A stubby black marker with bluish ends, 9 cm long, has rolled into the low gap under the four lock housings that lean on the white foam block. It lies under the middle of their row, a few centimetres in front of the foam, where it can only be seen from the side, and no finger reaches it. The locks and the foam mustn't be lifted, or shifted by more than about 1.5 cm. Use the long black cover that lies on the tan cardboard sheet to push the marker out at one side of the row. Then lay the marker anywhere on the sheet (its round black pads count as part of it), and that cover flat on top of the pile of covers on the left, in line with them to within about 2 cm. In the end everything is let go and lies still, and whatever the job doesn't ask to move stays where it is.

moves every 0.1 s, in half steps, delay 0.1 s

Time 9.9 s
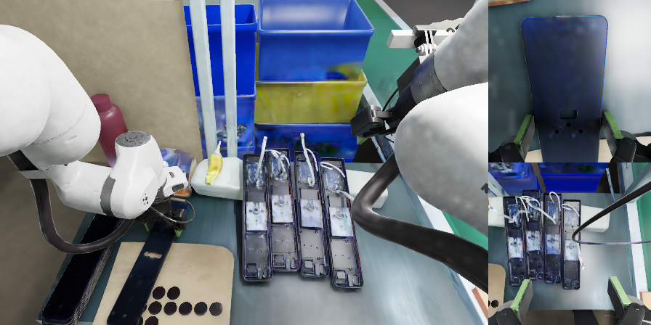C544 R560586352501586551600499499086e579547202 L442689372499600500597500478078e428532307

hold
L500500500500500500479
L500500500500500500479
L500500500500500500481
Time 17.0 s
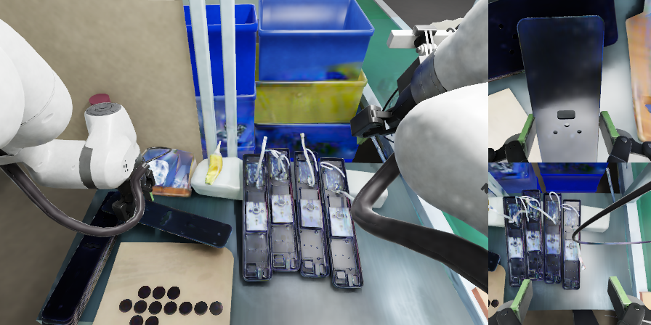C544 R560586352501586551600499499086e579547202 L426677381498600499532502595072e427528301

L496514511506466511490
L494514511506464511490
L494512513506468511490
L494510513506474511490
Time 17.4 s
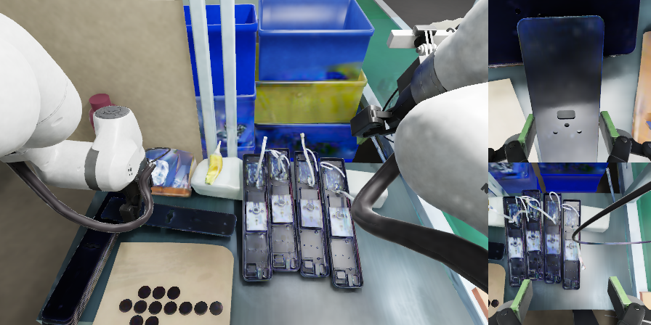C544 R560586352501586551600499499086e579547202 L427679381495600498515503599072e429529303

L494506511506484509490
L494502511507490507490
L494500509507496505490
L492498510507498505490
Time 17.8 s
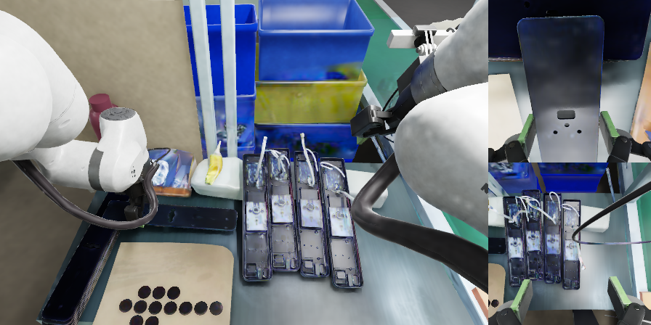C544 R560586352501586551600499499086e579547202 L427681381493600498507503600072e430530304

L494498509507498505490
L495498507505498503490
hold
hold
